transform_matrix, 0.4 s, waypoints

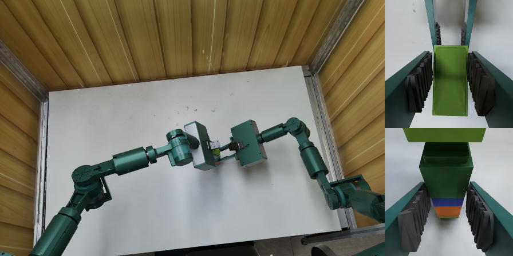R 407 -95 79, -11 82 -56, 99 12 -1, 32. L 404 -65 140, 5 -43 -90, -99 -12 0, 31. Camera 47 33 1385, 35 -2 -94, -11 -99 -2
right matrix: -0.063 0.992 -0.106 0.407 0.560 0.123 0.819 -0.095 0.826 -0.007 -0.564 0.079; gripper: 0.032
left matrix: 0.106 -0.993 0.050 0.404 -0.897 -0.117 -0.427 -0.065 0.430 0.000 -0.903 0.140; gripper: 0.031

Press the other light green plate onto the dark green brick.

right matrix: -0.062 0.993 -0.103 0.407 0.559 0.120 0.821 -0.095 0.827 -0.007 -0.562 0.079; gripper: 0.000
left matrix: 0.107 -0.992 0.061 0.404 -0.897 -0.123 -0.424 -0.064 0.428 -0.010 -0.904 0.135; gripper: 0.000
